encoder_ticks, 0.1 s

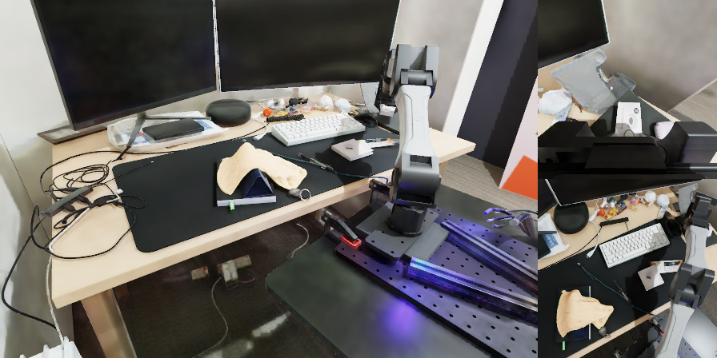R joints -57 151 134 -21 9 7, 348 -571 49, 30 -74 -60, -93 -37 0, 45. Camera -163 550 410, 62 -60 -50, -69 -72 1
1401,3762,3576,1808,2150,2126,45

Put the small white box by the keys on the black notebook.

1393,3778,3561,1837,2148,2122,0
